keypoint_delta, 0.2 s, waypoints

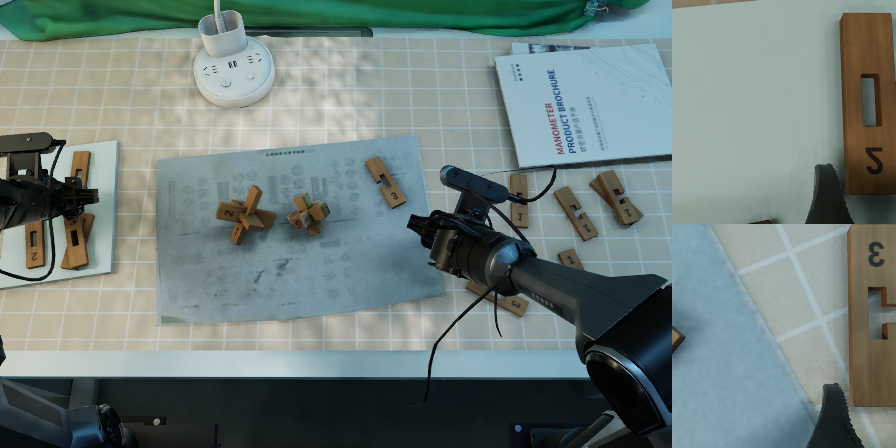R 179 820 322, 19 90 40, 92 -2 -39, 45. L -410 810 388, -2 87 50, 100 -1 5, 43. Camera 855, 0 92 38, 100 0 0

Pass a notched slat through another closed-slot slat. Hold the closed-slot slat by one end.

R504511505502499498493501502 L500510507507499498498500498
